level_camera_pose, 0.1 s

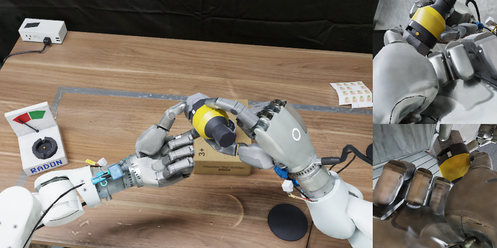R 44 503 385, -87 16 47, -2 94 -35, 54, tips -47 -135 234, -45 -200 235, -13 -144 130, 6 -146 130, 25 -150 123. L 22 514 409, 59 -79 12, 79 61 11, 63, tips -43 128 238, -43 201 237, -12 143 138, 9 144 134, 28 149 125. Camera 849, 0 80 60, 100 0 0
R511626346413516547498594465054t500500500i500500500m500500500r500500500l500500500 L505629352559421512579561511063t500500500i500500500m500500500r500500500l500500500

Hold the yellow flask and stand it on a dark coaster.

R511626346413516546498594465011 L505628353561421497579560512066
